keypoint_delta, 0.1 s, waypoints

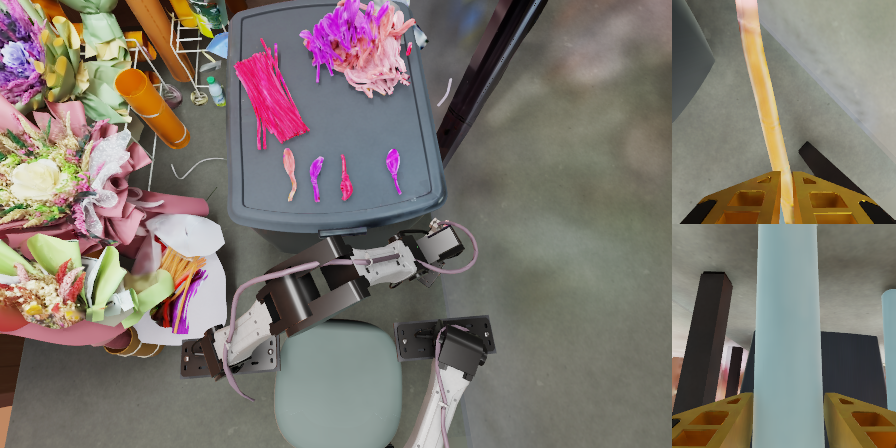R 91 1107 -197, 3 64 76, -100 7 -2, 35. L 208 872 189, 34 93 15, 74 -16 -66, 4. Camera 822, -1 95 32, 100 1 0

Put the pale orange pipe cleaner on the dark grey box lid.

R492490518465504498534499500 L499443518509495499516495494
